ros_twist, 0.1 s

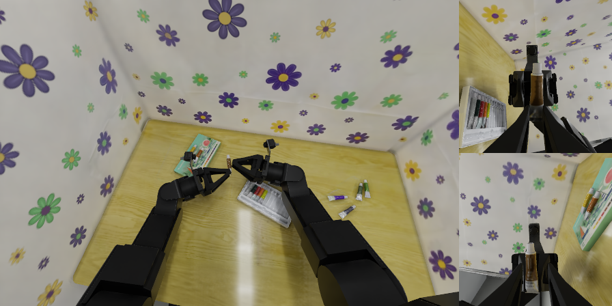R 502 4 132, 24 97 5, 17 1 -99, 28. L 472 32 130, 35 -93 8, -20 1 98, 15. Base. Camera 214 28 678, 51 -1 -86, 0 -100 1

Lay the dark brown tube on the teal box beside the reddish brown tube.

right_twist: {linear: {x: -0.068, y: -0.172, z: -0.070}, angular: {x: -0.47, y: 0.53, z: -0.47}}
right_gripper: {position: 0.028}
left_twist: {linear: {x: 0.039, y: 0.069, z: -0.031}, angular: {x: 0.73, y: -0.12, z: -0.02}}
left_gripper: {position: 0.000}
cmd_vel: {linear: {x: 0.000, y: 0.000}, angular: {z: 0.00}}
